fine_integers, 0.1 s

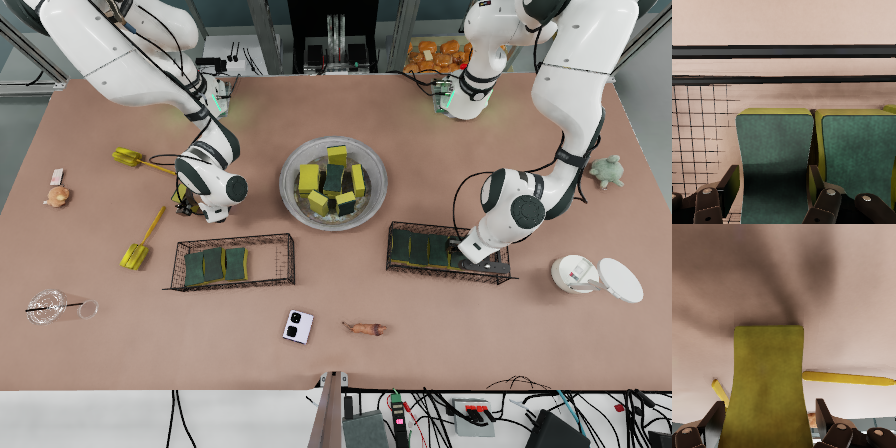R 416 -509 68, -22 -76 -61, 96 -28 0, 77. L 607 416 40, -2 0 -100, -12 -99 0, 61. Camera 829 25 931, -34 -1 -94, 0 100 -1
41571,-50940,6783,19408,14628,-9526,7667,60677,41573,3990,31317,-1956,-247,6078

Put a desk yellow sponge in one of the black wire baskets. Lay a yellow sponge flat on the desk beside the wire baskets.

41699,-49505,10125,19901,14211,-9743,7691,60708,41922,4668,31377,-1860,-276,6529
